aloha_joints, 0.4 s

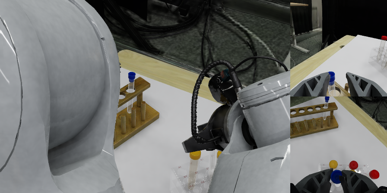R joints -122 -52 113 -127 -1 36 59, 327 -247 214, 48 45 -76, 77 -63 11, 15. L joints 83 -69 -73 -78 -12 0 -50, 455 28 149, 45 -86 -26, -88 -48 6, 20. Camera -148 -386 752, 63 36 -69, 49 -87 0
[1.455, -1.212, -1.271, -1.353, -0.201, -0.008, -0.871, 0.26, -2.123, -0.911, 1.971, -2.215, -0.013, 0.631, 1.026, 0.19]

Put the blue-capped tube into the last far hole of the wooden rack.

[1.652, -1.169, -1.248, -1.821, -0.132, 0.283, -0.736, 0.46, -1.831, -0.825, 1.733, -2.131, 0.095, 0.750, 1.137, 0.00]
